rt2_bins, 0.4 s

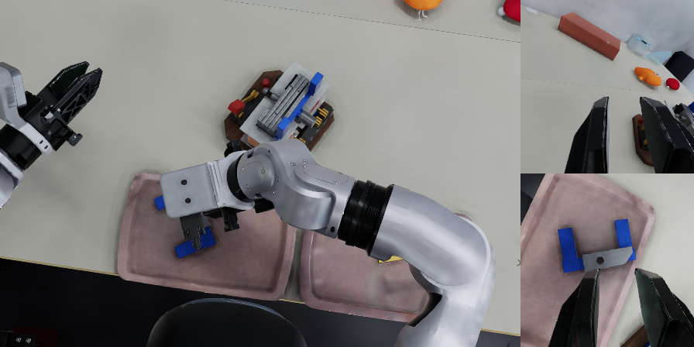R 253 75 92, -7 51 -85, 92 37 15, 26. L 365 223 156, 87 -48 -11, -37 -78 51, 23. Camera 84 -18 916, 24 3 -97, 14 -99 0

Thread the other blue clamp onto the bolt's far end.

0 129 145 119 108 126 145 173 128 129 128 128 128 128 181
